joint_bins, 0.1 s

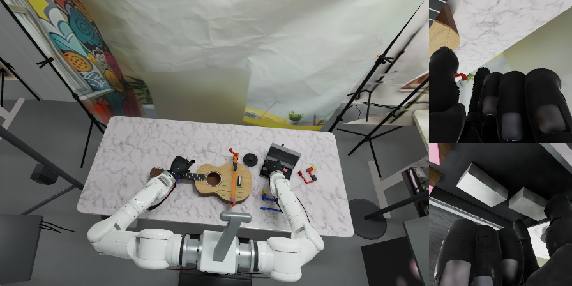R joints -71 -53 54 -73 -57 9 9, 554 -281 27, 21 47 -86, -96 27 -9, 37, tips 13 -131 211, 27 -164 199, 12 -122 113, 25 -126 115, 25 -115 98. L joints 80 -28 -50 -104 57 2 12, 472 198 162, 21 -42 -88, 91 -25 34, 34, tips -18 146 191, -6 179 196, -9 130 109, -4 126 98, 9 126 85. Camera -80 13 1416, 50 3 -87, 7 -100 0

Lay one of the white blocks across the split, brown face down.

128 127 128 129 128 128 127 115 128 128 128 128 128 128 128 128 128 128 128 128 128 128 128 128 128 128 128 128 128 128 100 128 128 128 128 128 128 128 128 128 128 128 128 128 128 128
